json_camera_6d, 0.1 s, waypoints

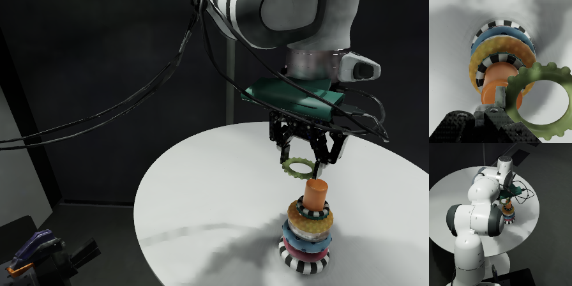R 160 43 492, 3 87 49, -70 -33 63, 62. Camera 500, -3 -88 -48
{"arm": {"position": [0.160, 0.043, 0.492], "rotation": [-0.709, 0.360, -0.606, -0.704, -0.329, 0.629], "gripper": 0.062}}

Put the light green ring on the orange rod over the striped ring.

{"arm": {"position": [0.165, 0.045, 0.490], "rotation": [-0.709, 0.359, -0.607, -0.704, -0.320, 0.634], "gripper": 0.042}}
